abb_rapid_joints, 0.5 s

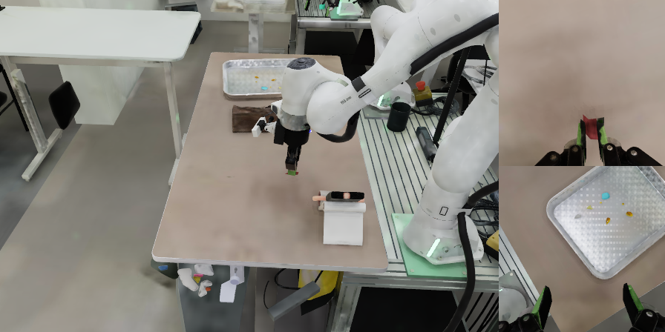R joints 24 -66 -33 -154 -11 110 -54, 320 -427 250, 26 35 -90, 88 -47 7, 87. L joints -27 -15 15 -149 5 135 -2, 412 319 60, 1 0 -100, -20 -98 0, 17. Camera 484 1274 869, 4 -77 -64, -100 -6 0
T_ROB_R: MoveAbsJ [23.7,-65.7,-32.8,-154.1,-11.4,109.7,-53.6], vmax, fine, tool0;
T_ROB_R: g_MoveTo 87.2;
T_ROB_L: MoveAbsJ [-26.6,-14.9,15.3,-148.6,5.3,134.9,-1.9], vmax, fine, tool0;
T_ROB_L: g_MoveTo 16.6;

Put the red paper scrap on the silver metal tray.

T_ROB_L: MoveAbsJ [-33.4,-4.2,7.4,-134.1,-0.5,132.2,-11.9], vmax, fine, tool0;
T_ROB_L: g_MoveTo 0.1;
